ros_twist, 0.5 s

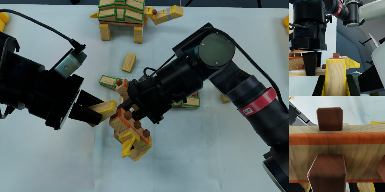R 238 42 186, -47 80 -39, -51 -60 -62, 31. L 227 93 270, -28 -89 -37, -77 -3 64, 31. Camera 154 0 623, 29 0 -96, 2 -100 1

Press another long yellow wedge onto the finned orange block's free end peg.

right_twist: {linear: {x: -0.001, y: 0.000, z: 0.000}, angular: {x: 0.00, y: 0.00, z: 0.00}}
right_gripper: {position: 0.000}
left_twist: {linear: {x: -0.008, y: -0.009, z: -0.009}, angular: {x: 0.00, y: 0.00, z: 0.00}}
left_gripper: {position: 0.000}
